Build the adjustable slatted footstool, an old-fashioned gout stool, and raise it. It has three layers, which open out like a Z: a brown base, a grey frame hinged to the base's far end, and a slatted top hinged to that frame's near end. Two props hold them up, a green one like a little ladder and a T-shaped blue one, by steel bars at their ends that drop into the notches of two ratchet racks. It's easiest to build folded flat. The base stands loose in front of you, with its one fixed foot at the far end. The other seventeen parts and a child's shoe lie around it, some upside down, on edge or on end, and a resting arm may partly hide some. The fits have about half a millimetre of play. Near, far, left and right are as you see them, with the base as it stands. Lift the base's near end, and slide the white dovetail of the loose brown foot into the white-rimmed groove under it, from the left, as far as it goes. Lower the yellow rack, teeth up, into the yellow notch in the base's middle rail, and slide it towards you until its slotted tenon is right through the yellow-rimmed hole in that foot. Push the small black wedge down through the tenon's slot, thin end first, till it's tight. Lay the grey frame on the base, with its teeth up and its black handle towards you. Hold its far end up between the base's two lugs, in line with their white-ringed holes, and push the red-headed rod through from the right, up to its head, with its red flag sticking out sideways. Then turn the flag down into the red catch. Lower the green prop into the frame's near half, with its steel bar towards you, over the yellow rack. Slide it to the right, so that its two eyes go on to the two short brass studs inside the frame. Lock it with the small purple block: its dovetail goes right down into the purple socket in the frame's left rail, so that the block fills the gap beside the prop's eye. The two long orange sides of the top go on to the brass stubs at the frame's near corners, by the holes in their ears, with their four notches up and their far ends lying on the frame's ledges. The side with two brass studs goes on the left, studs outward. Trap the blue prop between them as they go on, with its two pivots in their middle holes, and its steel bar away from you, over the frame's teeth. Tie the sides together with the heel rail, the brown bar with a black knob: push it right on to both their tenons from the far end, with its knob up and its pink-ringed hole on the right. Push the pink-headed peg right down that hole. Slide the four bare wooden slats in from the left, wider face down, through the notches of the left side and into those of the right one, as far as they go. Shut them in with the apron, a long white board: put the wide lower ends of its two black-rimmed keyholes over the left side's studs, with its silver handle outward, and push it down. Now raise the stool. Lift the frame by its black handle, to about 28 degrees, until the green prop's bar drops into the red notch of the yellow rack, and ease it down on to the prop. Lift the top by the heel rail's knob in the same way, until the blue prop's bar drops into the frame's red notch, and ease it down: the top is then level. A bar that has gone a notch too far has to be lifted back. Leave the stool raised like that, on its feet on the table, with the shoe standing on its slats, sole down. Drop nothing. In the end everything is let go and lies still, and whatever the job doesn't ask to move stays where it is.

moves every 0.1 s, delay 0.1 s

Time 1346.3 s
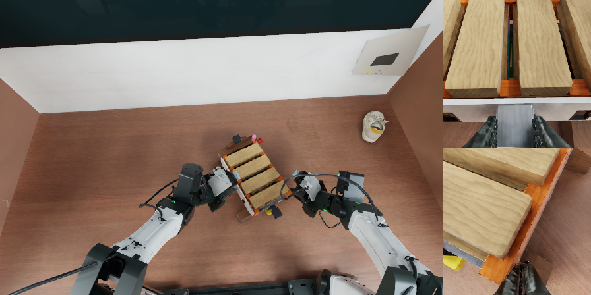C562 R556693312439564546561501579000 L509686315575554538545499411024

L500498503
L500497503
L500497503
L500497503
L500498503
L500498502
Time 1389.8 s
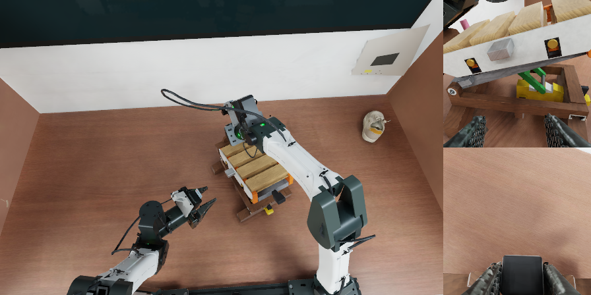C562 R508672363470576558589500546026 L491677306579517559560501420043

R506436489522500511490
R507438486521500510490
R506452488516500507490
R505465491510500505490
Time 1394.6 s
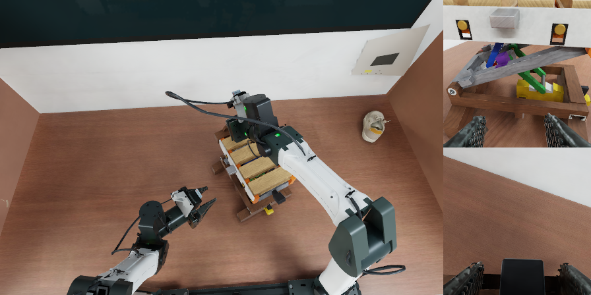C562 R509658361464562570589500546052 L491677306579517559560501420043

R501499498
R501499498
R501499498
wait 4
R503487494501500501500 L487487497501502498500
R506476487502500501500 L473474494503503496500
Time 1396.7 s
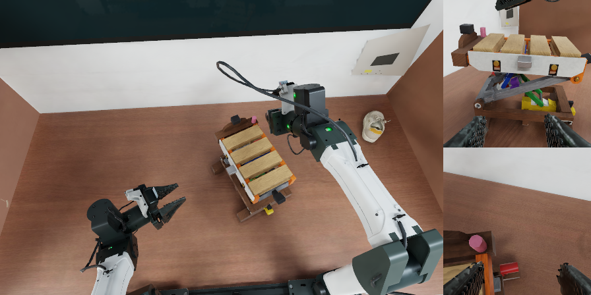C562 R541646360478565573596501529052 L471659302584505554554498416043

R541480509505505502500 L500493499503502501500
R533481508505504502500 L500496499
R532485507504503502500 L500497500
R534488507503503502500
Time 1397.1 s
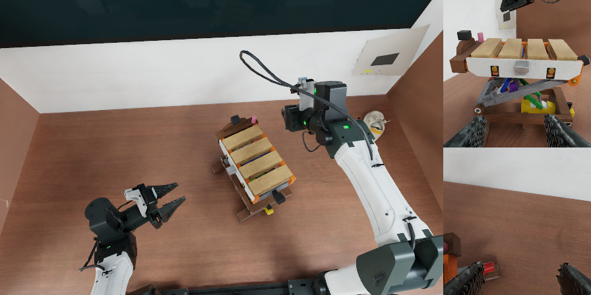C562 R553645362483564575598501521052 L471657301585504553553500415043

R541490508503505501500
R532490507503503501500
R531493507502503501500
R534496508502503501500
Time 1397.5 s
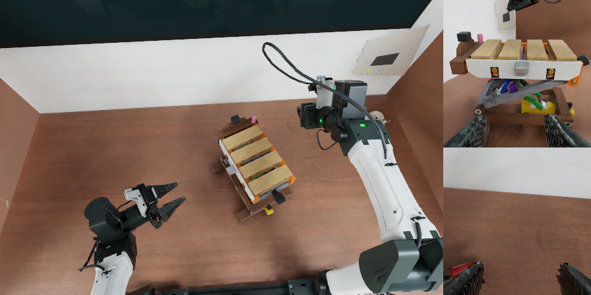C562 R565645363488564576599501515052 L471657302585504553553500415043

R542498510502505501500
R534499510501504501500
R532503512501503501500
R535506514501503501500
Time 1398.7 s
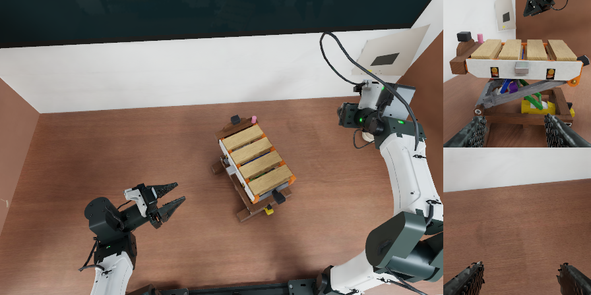C562 R600653367503566575600502494052 L471657302585504553553500415043

R544508516503505500500
R536508514502504501500
R535509514502503500500
R538509515502503500500
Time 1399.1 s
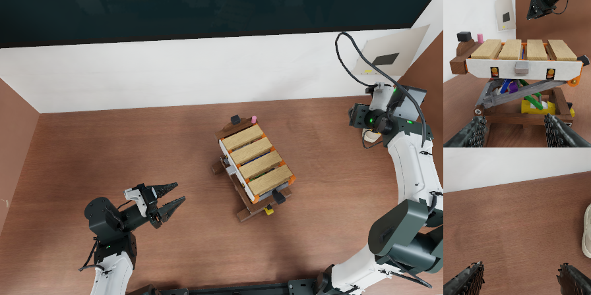C562 R611657368508566574599502487052 L471657302585504553553500415043

R544512515502505500500
R537511513502504500500
R536513512502504500500
R538513513502504500500
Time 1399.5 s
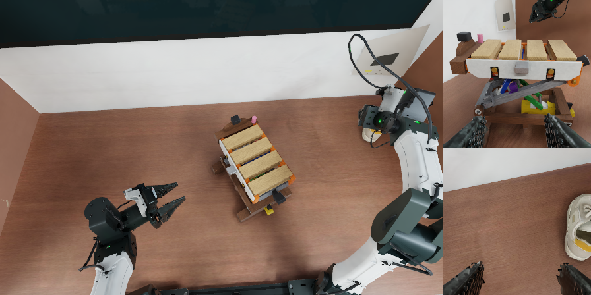C562 R622662370513567573598502481052 L471657302585504553553500415043

R545515514502505500500
R538514512501504500500
R536516512502504500500
R538517513502504500500
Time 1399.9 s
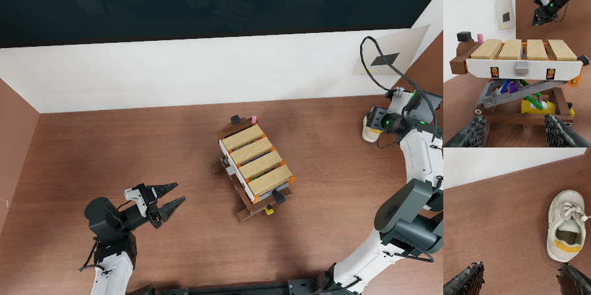C562 R633668372517567572597502475052 L471657302585504553553500415043

R543520512502505500500
R537519510501504500500
R536522509501504500500
R535522511502504499500
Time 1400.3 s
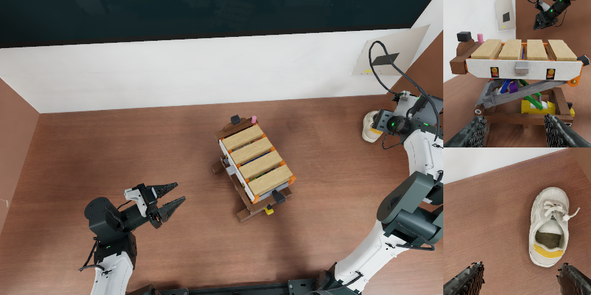C562 R643674374520568570595502470052 L471657302585504553553500415043

R537524511502504499500
R535525508501504500500
R527523509501503500500
R521518511
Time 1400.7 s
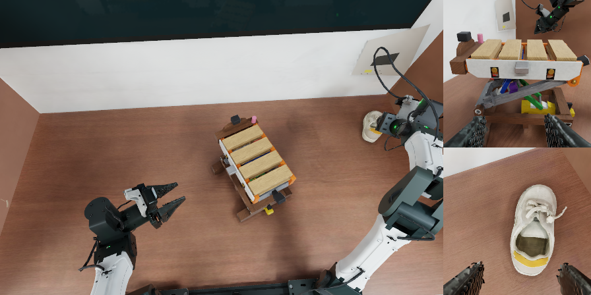C562 R651682375523568569594502467052 L471657302585504553553500415043

R516515512
R515513511
R514512510
R514512510
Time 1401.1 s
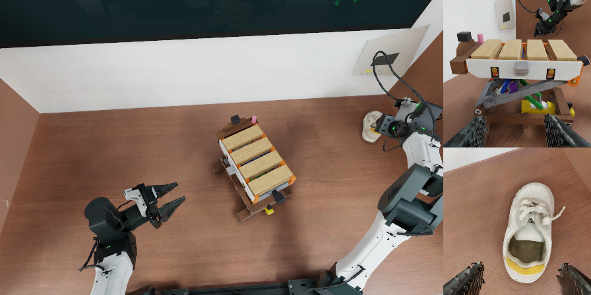C562 R652686377523568569594502467052 L471657302585504553553500415043

R514511509
R513512509
R513511509
R512509508
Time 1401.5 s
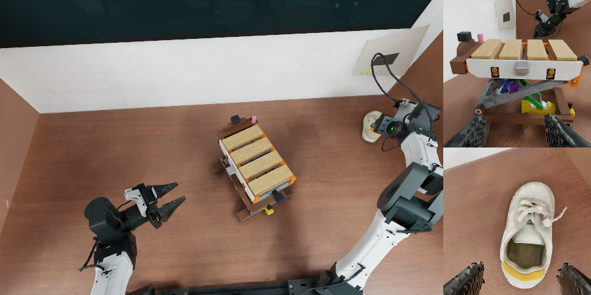C562 R653688379523568570594502467052 L471657302585504553553500415043

R512507506
R511504506
R511503506
R511504506
R511504505
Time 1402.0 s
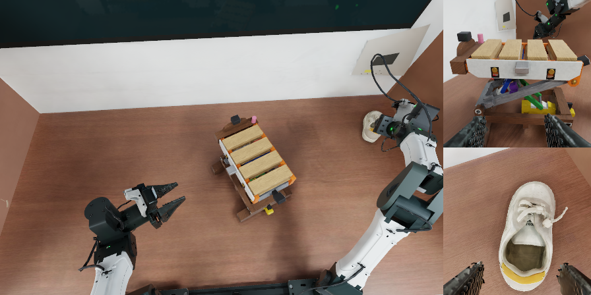C562 R654689380523567570594502467052 L471657302585504553553500415043

R509506502
R506504501
R503500501
R500497502
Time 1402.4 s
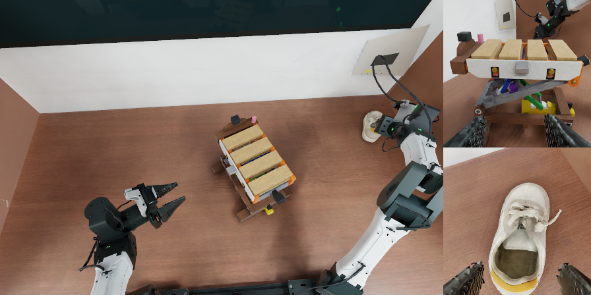C562 R656691380524567570594502466052 L471657302585504553553500415043

R499497502
hold
hold
hold
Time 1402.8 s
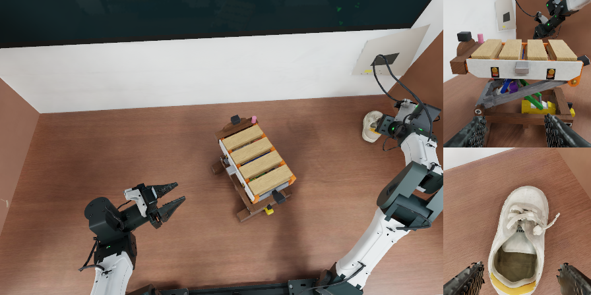C562 R656690380524567570594502466052 L471657302585504553553500415043

hold
R499508504500502500539
R499515508500504500539
R500523510499506501519
R499528509498507501500
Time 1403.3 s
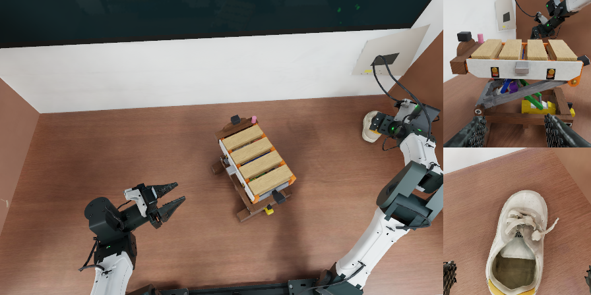C562 R657693382525566571593502464090 L471657302585504553553500415043

R499526511499506500500
R499523511499506499500
R500514507499505499500
R501513506499505499500
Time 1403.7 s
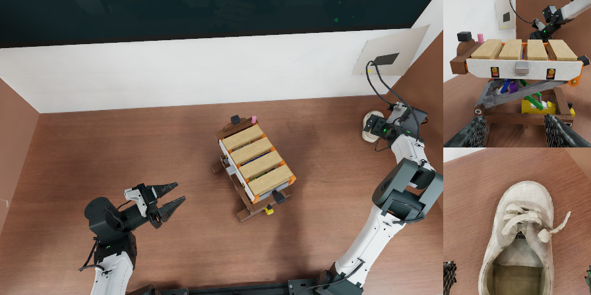C562 R657701385528566569592503461091 L471657302585504553553500415043

R502511507500504498500
R502512508501503498500
R499512505
R498511503
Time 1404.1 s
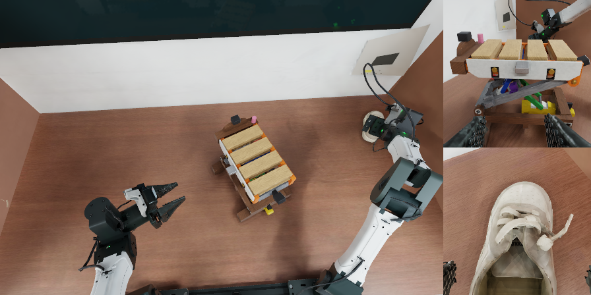C562 R659704387530565570591502460091 L471657302585504553553500415043

R498509504
R499508506
R499510506500503499500
R499511505
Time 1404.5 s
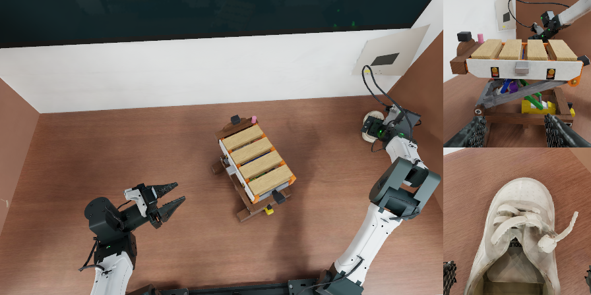C562 R659706388530564571591502459091 L471657302585504553553500415043

R497509504
R497506502
R497503502
R497501502
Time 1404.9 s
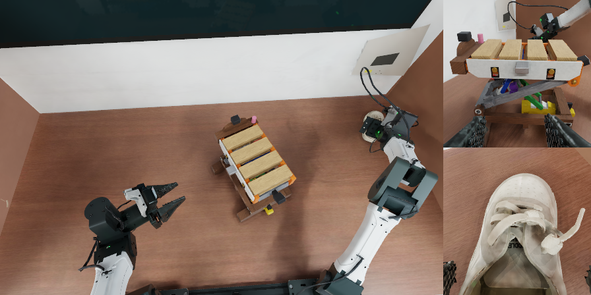C562 R659707388531564570591502459091 L471657302585504553553500415043

R497502502
R497501502
R498502502
hold
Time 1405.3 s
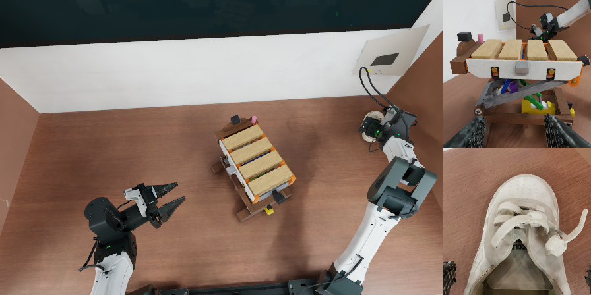C562 R658707389532564570591501458091 L471657302585504553553500415043

hold
R501501499
hold
hold
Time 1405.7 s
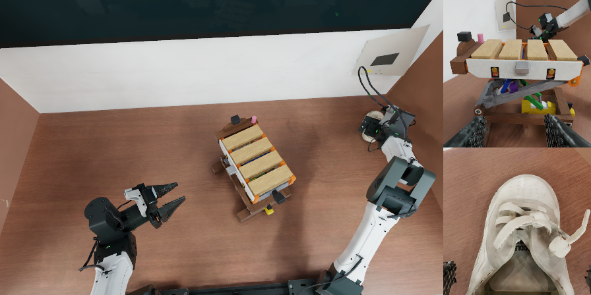C562 R659708389532564569590501457091 L471657302585504553553500415043

hold
R500501499500499500460
R500501499500499500460
R500501499500499500460
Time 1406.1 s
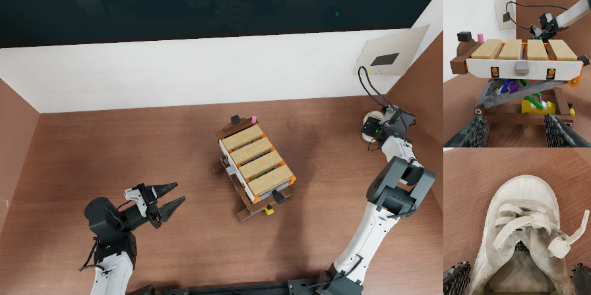C562 R659708389532564570590501457063 L471657302585504553553500415043

R500501499499500500460
R500501499499500500460
R500501499500500500460
hold
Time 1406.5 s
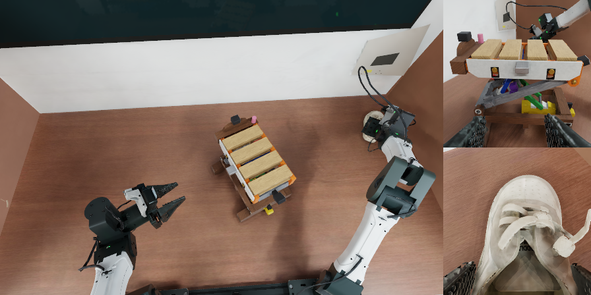C562 R659708389532564570590501457063 L471657302585504553553500415043

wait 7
R499485499
R499470499
R491455495500498500490
R484439493501496499490
R465430487503492498490
R450421485506489496490
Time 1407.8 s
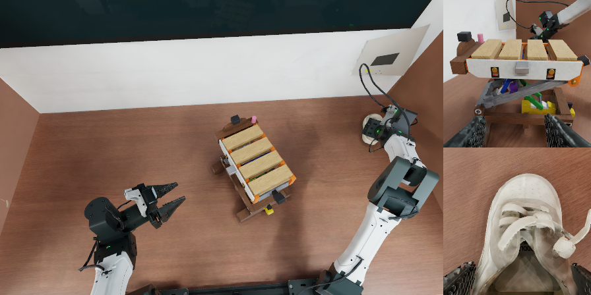C562 R655705383529571564591501458063 L471657302585504553553500415043

R437417484508486496490
R432419486510484496490
R431426483509483497490
R432434480507483497490
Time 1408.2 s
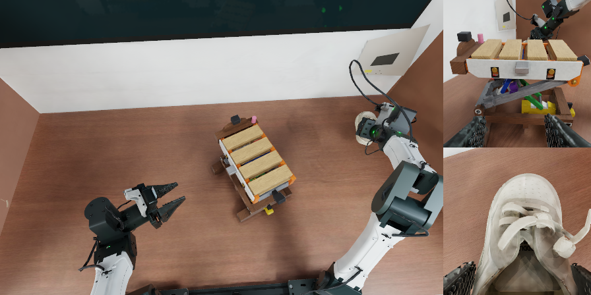C562 R634688375521569569595501470063 L471657302585504553553500415043

R431439477507483498490
R430441476506483498490
R429443475506483499490
R429444475507483498490
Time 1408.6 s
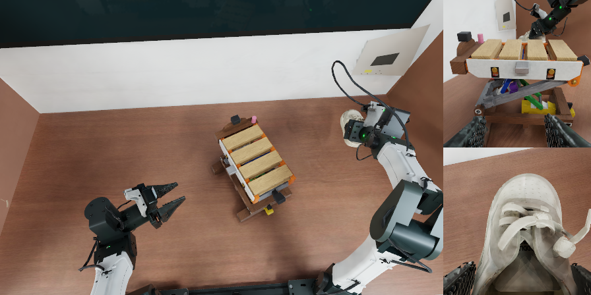C562 R613677366511568572599501484063 L471657302585504553553500415043

R429447473507484499490
R429449472506484499490
R429451471506484500490
R430452471506484500490
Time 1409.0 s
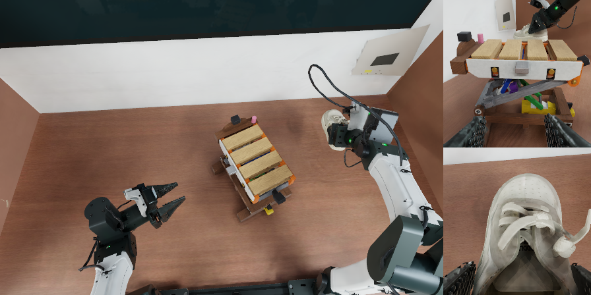C562 R591665357499567574600501500063 L471657302585504553553500415043

R430455470506484500490
R431457469506485500490
R432459468505486501490
R433460467505487501490
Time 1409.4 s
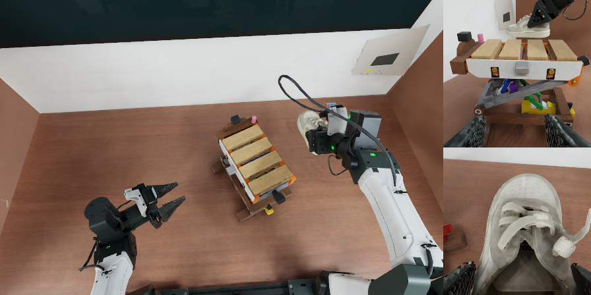C562 R567656346484567573598501520063 L471657302585504553553500415043

R436462468505489501490
R437461468505490501490
R439460468505491502490
R439456470507491502490
